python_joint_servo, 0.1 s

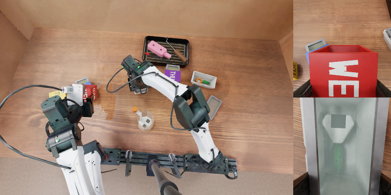R joints 46 132 108 -56 9 28, 362 80 60, 24 2 -97, 27 -96 5, 70. L joints 28 32 37 -43 22 17, 220 294 217, 82 0 -58, 0 -100 0, 55. Camera -19 39 858, 37 1 -93, 6 -100 1
right.servo_j([0.804, 2.298, 1.893, -0.982, 0.153, 0.489])
right.gripper.move(0.070)
left.servo_j([0.481, 0.558, 0.653, -0.758, 0.386, 0.293])
left.gripper.move(0.055)

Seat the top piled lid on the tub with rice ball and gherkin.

right.servo_j([0.806, 2.294, 1.899, -0.983, 0.151, 0.487])
right.gripper.move(0.068)
left.gripper.move(0.014)
